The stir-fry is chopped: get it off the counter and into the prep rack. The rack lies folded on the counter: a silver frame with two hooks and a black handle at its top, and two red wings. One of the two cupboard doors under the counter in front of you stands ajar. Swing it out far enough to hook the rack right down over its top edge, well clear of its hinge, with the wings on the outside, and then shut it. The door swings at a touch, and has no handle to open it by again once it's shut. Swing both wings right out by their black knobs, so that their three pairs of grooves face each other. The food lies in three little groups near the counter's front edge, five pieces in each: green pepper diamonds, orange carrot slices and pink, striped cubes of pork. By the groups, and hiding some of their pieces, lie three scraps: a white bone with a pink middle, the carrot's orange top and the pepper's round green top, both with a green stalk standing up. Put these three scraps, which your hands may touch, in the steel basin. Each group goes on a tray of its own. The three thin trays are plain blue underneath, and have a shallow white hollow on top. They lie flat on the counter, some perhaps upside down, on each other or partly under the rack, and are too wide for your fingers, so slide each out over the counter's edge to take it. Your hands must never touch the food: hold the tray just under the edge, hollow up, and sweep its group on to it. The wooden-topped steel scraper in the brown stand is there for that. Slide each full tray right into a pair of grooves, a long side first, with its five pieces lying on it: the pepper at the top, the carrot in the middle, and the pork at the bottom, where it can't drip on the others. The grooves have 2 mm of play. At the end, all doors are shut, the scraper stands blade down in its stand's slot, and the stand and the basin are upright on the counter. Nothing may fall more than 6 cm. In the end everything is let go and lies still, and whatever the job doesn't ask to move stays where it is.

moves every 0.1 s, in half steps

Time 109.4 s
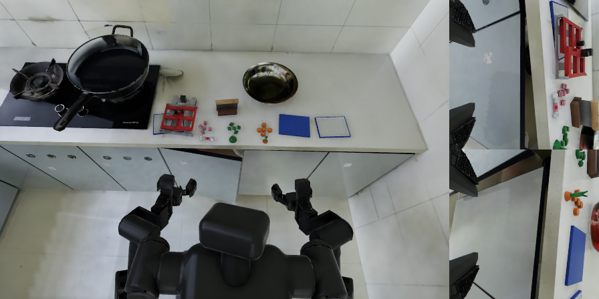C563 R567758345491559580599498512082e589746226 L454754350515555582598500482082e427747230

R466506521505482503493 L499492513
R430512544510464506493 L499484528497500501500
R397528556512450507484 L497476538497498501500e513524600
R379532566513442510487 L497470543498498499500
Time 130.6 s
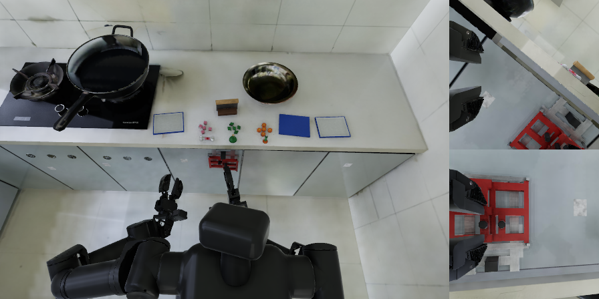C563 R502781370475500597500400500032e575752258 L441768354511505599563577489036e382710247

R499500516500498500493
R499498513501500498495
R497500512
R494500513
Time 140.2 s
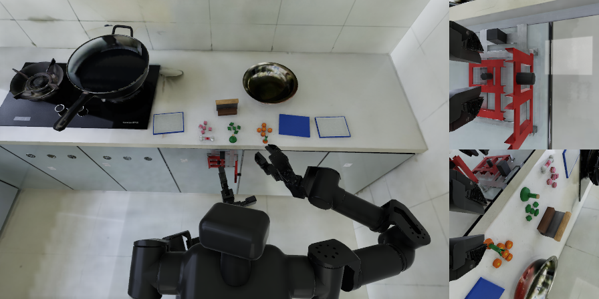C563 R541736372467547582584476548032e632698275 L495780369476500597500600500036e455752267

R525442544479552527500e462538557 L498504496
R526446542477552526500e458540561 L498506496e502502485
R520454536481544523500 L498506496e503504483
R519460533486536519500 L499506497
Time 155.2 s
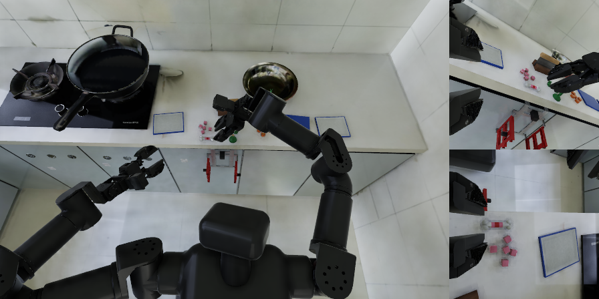C563 R490730386443582503506500600029e580674323 L435723359550542576536570438042e379659237

R494530501
R494526499
R493522500
R494524499
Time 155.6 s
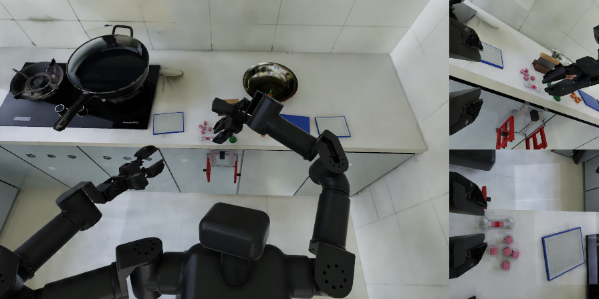C563 R489734386443582503506500600029e579676323 L435723359550542576536570438042e379659237

R497516498
R498512499
R496512500
R496516500
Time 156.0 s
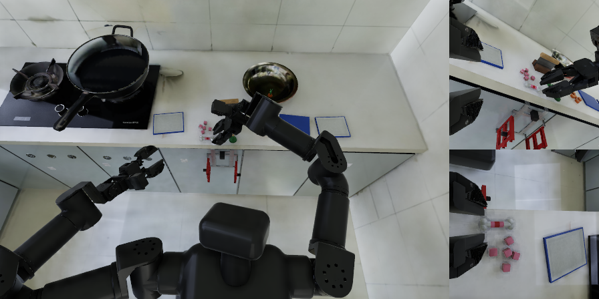C563 R488737386442582503506500600029e578678323 L435723359550542576536570438042e379659237

R496516500
R497516501
R498510499500500500480
R498506499500500500480
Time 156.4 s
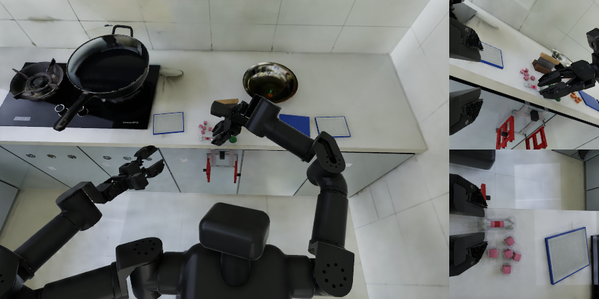C563 R487739386443582503506500600023e578679323 L435723359550542576536570438042e379659237

R498502499500500500484
R501502498500500500489
R501502498500500500489
R501502498500500500489
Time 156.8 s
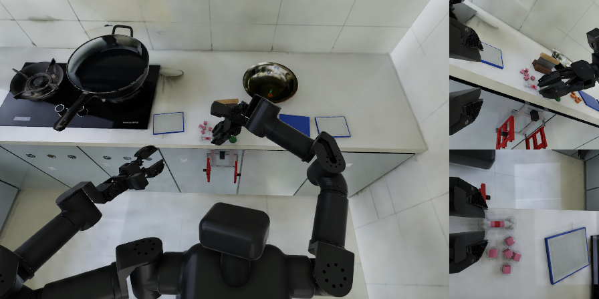C563 R487739386443582504506500600021e578679323 L435723359550542576536570438042e379659237

hold
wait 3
R501484498
R501464498
R505438503
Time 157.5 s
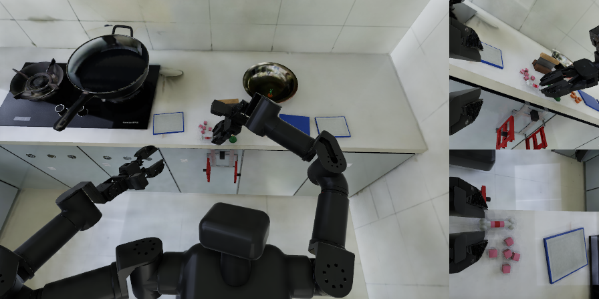C563 R488735386443582503506500600021e578677323 L435723359550542576536570438042e379659237

R507424507
R513426510
R516434512
R511462509
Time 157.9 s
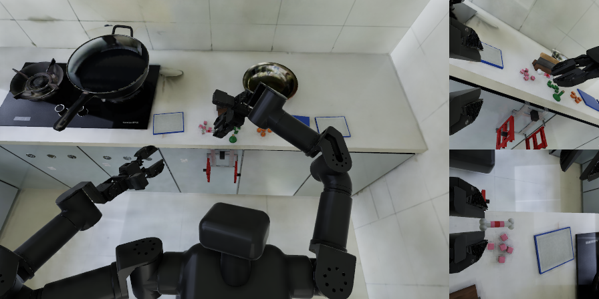C563 R490723387443582503505500600021e578671323 L435723359550542576536570438042e379659237

R506484506
R502496501
hold
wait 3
R524490526502516504490
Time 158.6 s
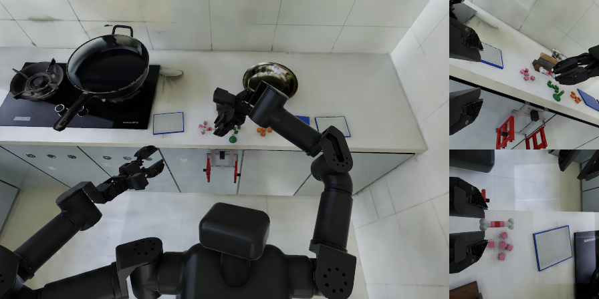C563 R490722387443582503506500600021e578670323 L435723359550542576536570438042e379659237

R547484553503532507490
R577478581504548512490
R585474590505556515490
R596472600507560516490
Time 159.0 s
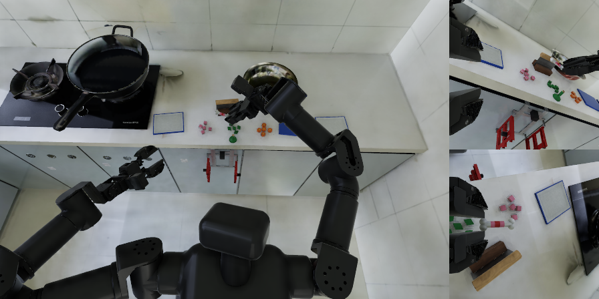C563 R506717405442576529541497591021e586672321 L435723359550542576536570438042e379659237

R593472597507560516490
R594478598507560516490
R594484598508560514490
R596494600510560514490e492546502
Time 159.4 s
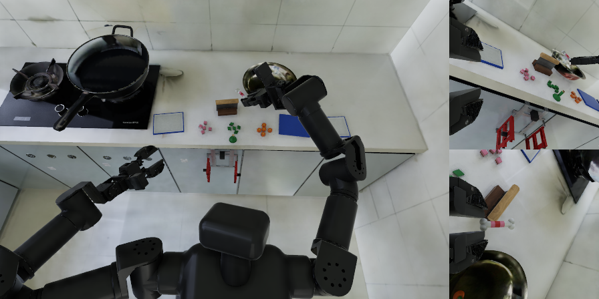C563 R526712426454568557576497565021e588677321 L435723359550542576536570438042e379659237

R593504597511560512490e482548506
R589512595511560512490
R591512596514560511490
R585514590513556510490
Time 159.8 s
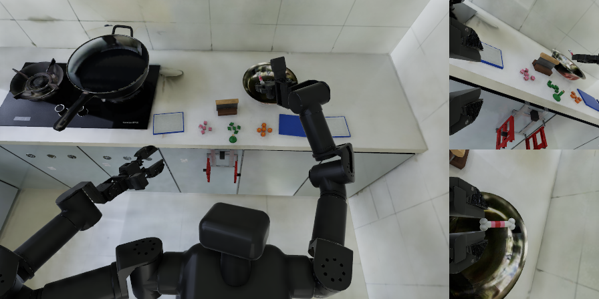C563 R545713446480559578596497526021e582684322 L435723359550542576536570438042e379659237

R580520583509550508490
R555542563507534504490
R536560544505522503490
R518582528501512503490
